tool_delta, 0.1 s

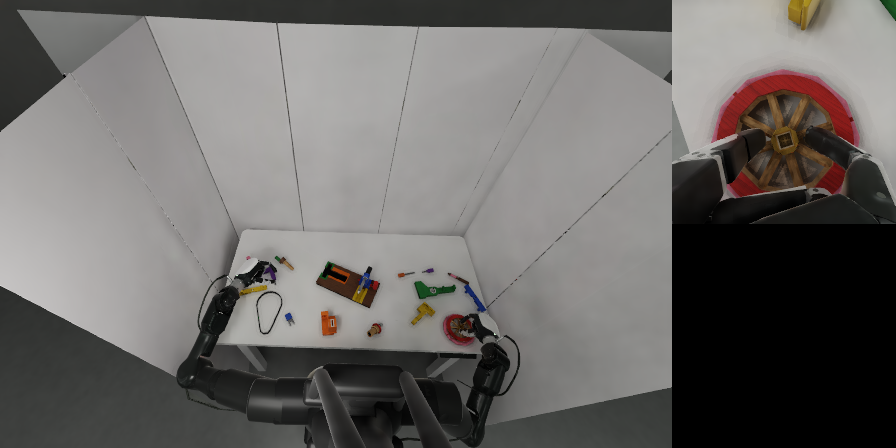R 539 1160 416, -46 87 20, 41 1 91, 28, tips -8 125 177, -6 175 177, -9 119 109, -35 125 113, -59 129 105. L -247 1044 582, 71 70 5, 13 -20 97, 30, tips 8 123 181, 8 177 179, 12 121 112, 39 124 115, 64 129 106. Camera 1200, 1 77 64, 100 -1 0

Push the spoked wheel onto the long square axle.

R497500507500500500505t500500500i500500500m500500500r500500500 L500500500500500500503t500501500i500500500
